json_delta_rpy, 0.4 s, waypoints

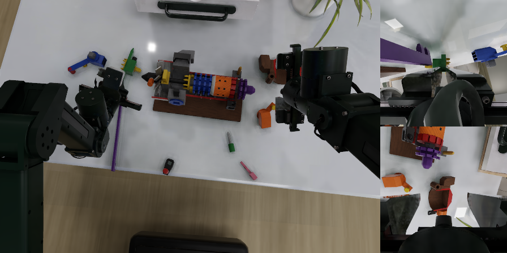R 460 -168 211, 55 11 -83, 82 14 56, 70. L 511 240 33, 86 -9 -50, 22 95 21, 8. Camera 207 12 773, 24 2 -97, 7 -100 0

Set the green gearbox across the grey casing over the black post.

{"right": {"position": {"x": 0.0, "y": -0.2, "z": -0.1}, "grip": 0.83}, "left": {"position": {"x": 1.5, "y": 0.1, "z": 39.0}, "rotation": {"roll": 0.0, "pitch": -0.3, "yaw": 0.0}, "grip": 0.00}}
